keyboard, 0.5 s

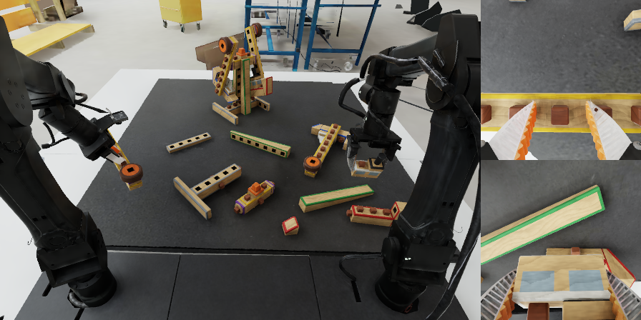R 328 438 503, -2 97 -24, 99 -1 -12, 63. L -321 428 529, 31 89 35, 61 10 -79, 41. Camera 557, 0 64 77, 100 -1 0

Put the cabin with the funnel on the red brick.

R> d1 f18 s22 k5 e1 j1 x12 L> z5
